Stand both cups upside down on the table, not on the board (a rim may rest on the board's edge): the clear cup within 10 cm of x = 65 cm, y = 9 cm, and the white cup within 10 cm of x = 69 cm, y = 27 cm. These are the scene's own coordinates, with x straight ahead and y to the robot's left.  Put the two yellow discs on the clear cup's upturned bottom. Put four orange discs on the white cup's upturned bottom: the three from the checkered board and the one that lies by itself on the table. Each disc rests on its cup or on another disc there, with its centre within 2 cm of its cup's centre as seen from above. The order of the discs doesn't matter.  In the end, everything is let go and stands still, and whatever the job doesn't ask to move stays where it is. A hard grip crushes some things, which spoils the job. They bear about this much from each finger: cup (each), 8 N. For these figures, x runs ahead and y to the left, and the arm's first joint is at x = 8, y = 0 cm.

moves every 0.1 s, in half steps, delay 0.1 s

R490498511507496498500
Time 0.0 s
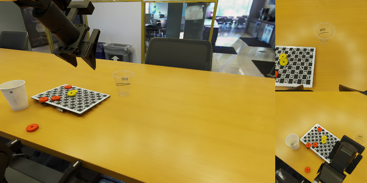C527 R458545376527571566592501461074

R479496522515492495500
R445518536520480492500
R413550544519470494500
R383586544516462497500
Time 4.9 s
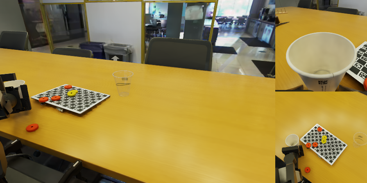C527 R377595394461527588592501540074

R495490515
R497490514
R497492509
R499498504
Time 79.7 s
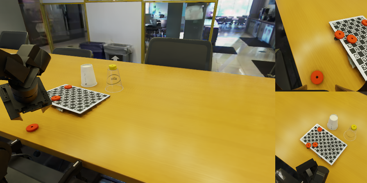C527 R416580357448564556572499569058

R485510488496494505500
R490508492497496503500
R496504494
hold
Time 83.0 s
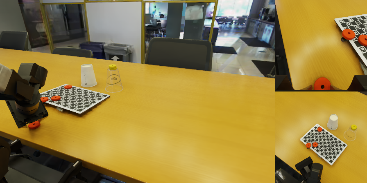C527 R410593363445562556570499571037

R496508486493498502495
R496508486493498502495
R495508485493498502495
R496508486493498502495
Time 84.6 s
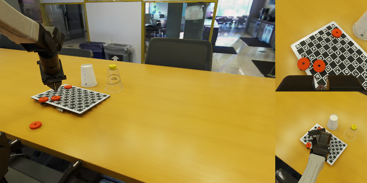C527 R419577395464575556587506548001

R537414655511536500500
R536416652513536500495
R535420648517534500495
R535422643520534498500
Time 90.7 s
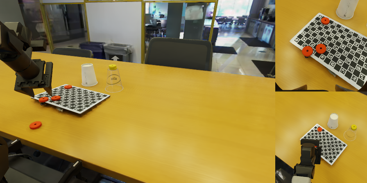C527 R414574375488574566599501517058

R482530418520490505500
R489524445515494505500
R494518475507498505500
R499518485501502503500
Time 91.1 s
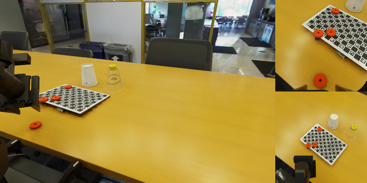C527 R411579360482570570597501524058

R499512491
R500510494
R502510494
R502510494
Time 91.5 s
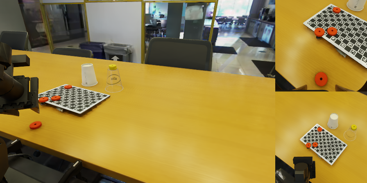C527 R411580359482569570597501525058

R502510494
R502510494
R502506494
hold
R501494503
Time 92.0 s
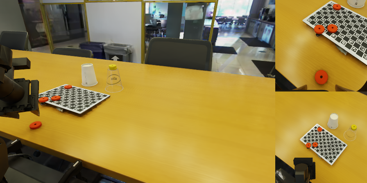C527 R411582358482570569597501524058

R501496503
hold
hold
hold
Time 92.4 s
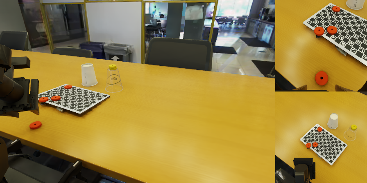C527 R411581359481569570597502524058

R499502510502500501500
R497504522504500501500
R494520534
R494534540503500499500
R496548535
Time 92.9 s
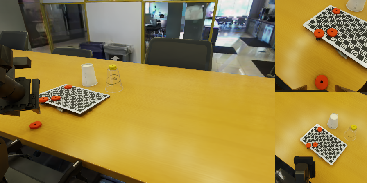C527 R410582361481568571597502524058

R498548531
R498540523504500499500
R500534519
R502522513504500501500
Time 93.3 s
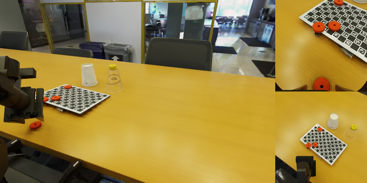C527 R410591363482570569597502524058

R501518509
R502510507
R502506505
R505506504
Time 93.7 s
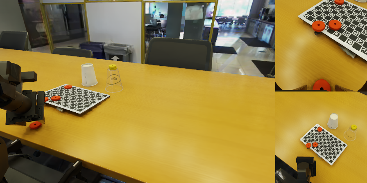C527 R410594364481568571597502524058

R505506504
R504508501
R503508499
R503506499
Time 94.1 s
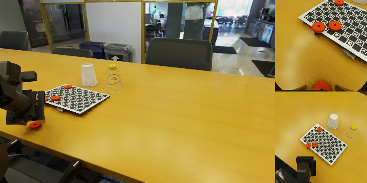C527 R410594365481568571597502524058

hold
hold
hold
hold
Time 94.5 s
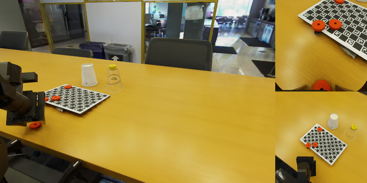C527 R410595364481568571597502524058

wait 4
R499498502498500499495
R500500500498500499495
R499498502498500499495
R499496502500500500495
R499496502501500498495
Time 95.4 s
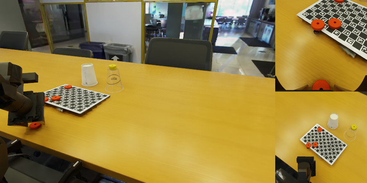C527 R410595364482569570597502523049

R499496502501500498495
R499496502501500498495
R499496502500500500495
R501496503500500500495
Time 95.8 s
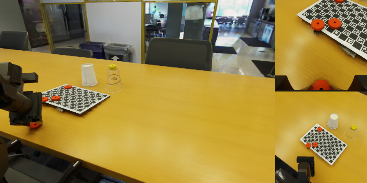C527 R410595364482569570597502523038

R501496503500500500495
R500498500500500500495
R501500498500500500495
R501500498500500500495
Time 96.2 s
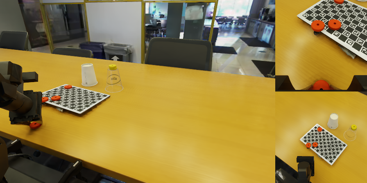C527 R410594365482569570597502523035

R499486504506500500508
R499474510512500502500
R497460516518500502500
R498452518520500503500
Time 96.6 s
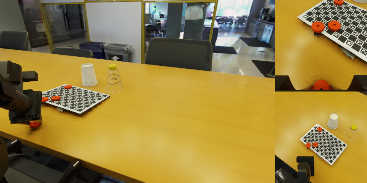C527 R410593365481567572597502523035

R497456516518500502500
R498460512516500503500
R498478506510500501500
R499494502502500501500
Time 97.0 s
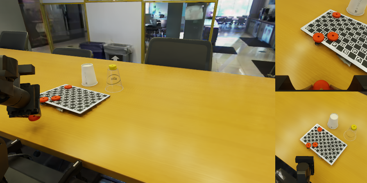C527 R409587367480560577597502524035

hold
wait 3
R505488517501502498500
R508474530501504498500
R518456559497508497500
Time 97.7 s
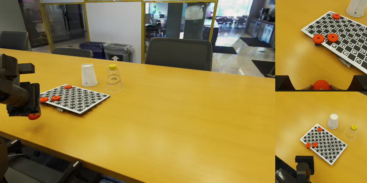C527 R409586368480560577597502524035

R528446578493514495500
R537440595489516494500
R539442600487516493500
R544450600485516495500
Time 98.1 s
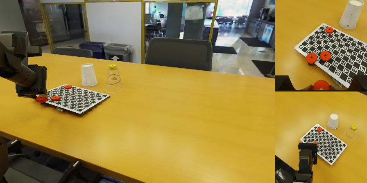C527 R411577381485561578598501519035

R546458599483516494500
R549466596482516496500
R550470594484516497500
R551474592486514497500
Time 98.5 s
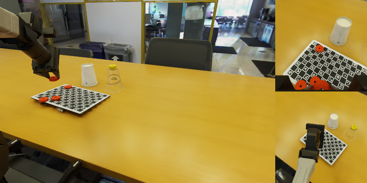C527 R417564405492564576599500510035

R549476591488514498500
R547480590490512499500
R545482590492512499500
R546486586496512501500
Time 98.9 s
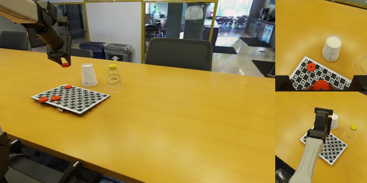C527 R424556424496565576600501504035

R544488585497510501500
R543492583499510502500
R541494584501510503500
R534508578501508503500
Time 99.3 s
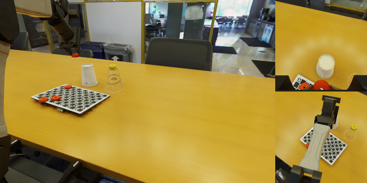C527 R430550441500561579600500500035

R530520572501506503500
R523544563497504503500
R518560557495504502500
R515568548497504503500
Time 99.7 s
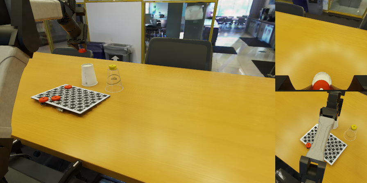C527 R434549455502557582600500498035

R511568540497504501500
R510570525497504503500
R510566520497504503500
R508550513
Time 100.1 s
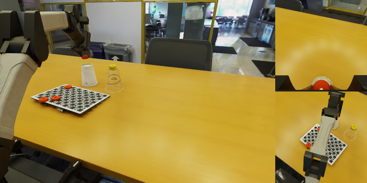C527 R434559460502560580600500498035

R509548512
R504550506497502503500
R501544503495502502500
R501532503
